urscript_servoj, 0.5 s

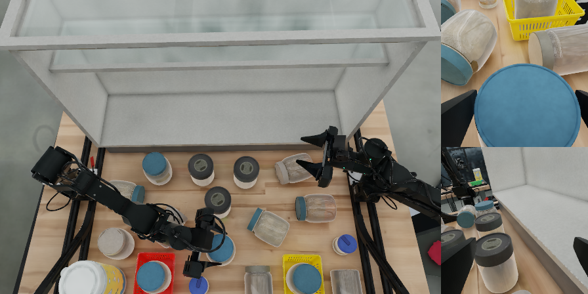R joints -30 1 2 -5 -14 9, 82 -238 184, 27 96 -7, 94 -28 -18, 80. L joints -26 107 57 16 -13 -10, -186 3 106, -16 -82 -56, -98 18 1, 80. Camera -300 -21 1051, 41 3 -91, 1 -100 -2
servoj([-0.5279, 0.0243, 0.0278, -0.0853, -0.2467, 0.1557]) # right
rq_move(0) # right
servoj([-0.4512, 1.8714, 0.9874, 0.2803, -0.2245, -0.1676]) # left
rq_move(0) # left

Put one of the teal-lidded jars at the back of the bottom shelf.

servoj([-0.4500, 1.8550, 1.0009, 0.2471, -0.2222, -0.1663]) # left
rq_move(145) # left
